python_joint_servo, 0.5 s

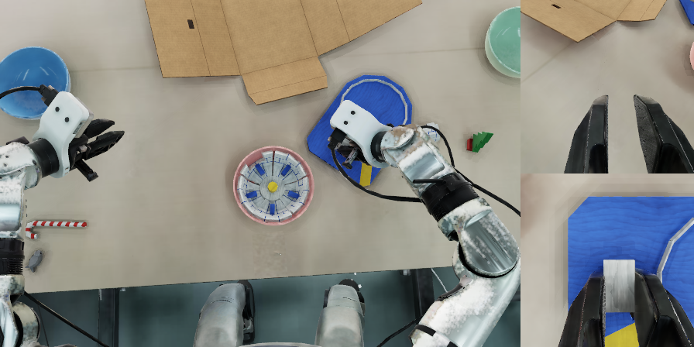R joints -80 -56 83 24 65 36 34, 362 -147 27, 29 40 -87, 78 -62 -2, 18. L joints -85 83 -75 26 -69 27 -55, 367 216 160, 51 -61 -61, -73 -68 7, 19. Camera 140 12 826, 22 -1 -98, -5 -100 0
right.servo_j([-1.391, -0.982, 1.448, 0.416, 1.132, 0.621, 0.596])
right.gripper.move(0.018)
left.servo_j([-1.486, 1.450, -1.314, 0.456, -1.199, 0.468, -0.956])
left.gripper.move(0.019)

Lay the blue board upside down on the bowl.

right.servo_j([-1.562, -1.113, 1.428, 0.255, 1.084, 0.658, 0.622])
right.gripper.move(0.000)
left.servo_j([-1.265, 1.378, -1.189, 0.099, -1.746, 0.440, -0.703])
left.gripper.move(0.030)
